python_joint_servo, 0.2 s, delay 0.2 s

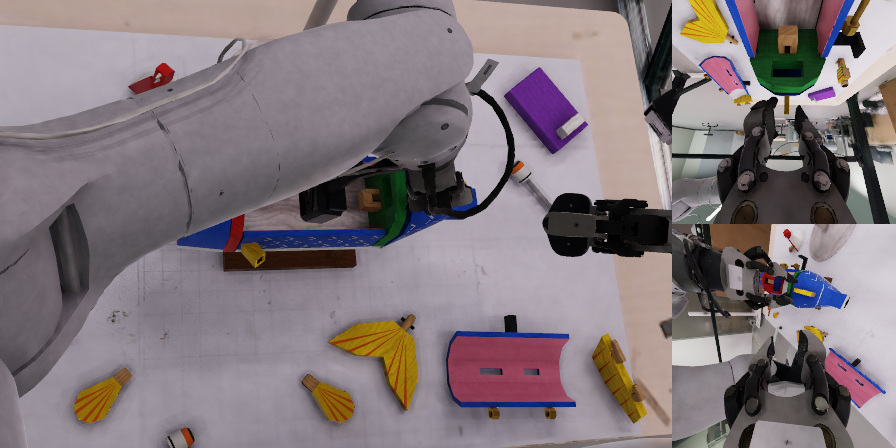R joints -96 -40 86 -101 10 -15 61, 321 -199 230, 22 84 -49, 25 -53 -81, 33. L joints 27 -82 -8 -72 -141 25 51, 381 -113 177, 0 -46 -89, 100 2 -1, 22. Camera 147 199 852, 26 -28 -92, -8 -96 27
right.servo_j([-1.669, -0.691, 1.494, -1.768, 0.166, -0.265, 1.068])
right.gripper.move(0.033)
left.servo_j([0.468, -1.429, -0.135, -1.263, -2.461, 0.433, 0.882])
left.gripper.move(0.022)

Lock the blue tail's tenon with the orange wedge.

right.servo_j([-1.605, -0.652, 1.523, -1.892, 0.125, -0.277, 1.068])
right.gripper.move(0.032)
left.servo_j([0.458, -1.375, -0.158, -1.358, -2.496, 0.399, 0.927])
left.gripper.move(0.036)
